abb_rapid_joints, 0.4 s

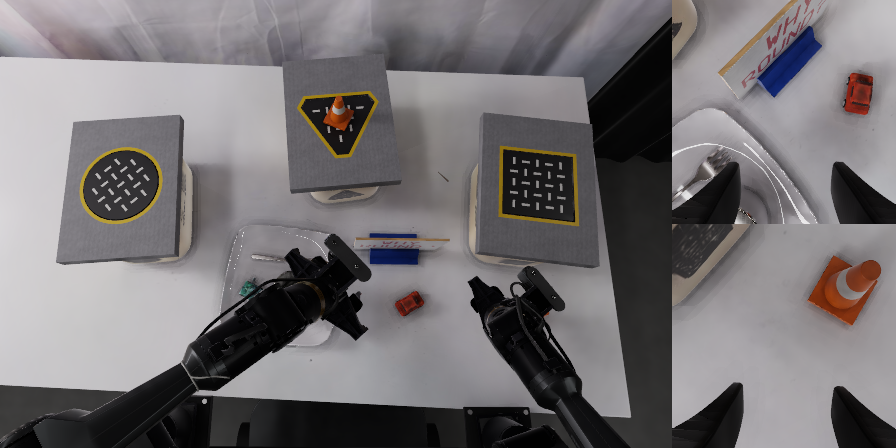R joints 13 78 -34 -23 48 90, 217 -289 72, 19 -26 -95, -82 -58 -1, 53. L joints -54 88 -65 2 42 -5, 249 1 172, 32 -35 -88, -73 -69 0, 52. Camera 148 3 859, 29 2 -96, 4 -100 -1
T_ROB_R: MoveAbsJ [12.9,78.4,-33.9,-22.8,47.8,89.7], vmax, fine, tool0;
T_ROB_R: g_MoveTo 53.0;
T_ROB_L: MoveAbsJ [-53.8,87.6,-65.2,2.0,42.0,-5.2], vmax, fine, tool0;
T_ROB_L: g_MoveTo 52.3;

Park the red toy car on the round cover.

T_ROB_R: MoveAbsJ [3.3,72.2,-26.5,-36.4,42.5,89.8], vmax, fine, tool0;
T_ROB_R: g_MoveTo 53.5;
T_ROB_L: MoveAbsJ [-59.8,98.4,-66.0,4.3,32.0,-8.5], vmax, fine, tool0;
T_ROB_L: g_MoveTo 52.6;
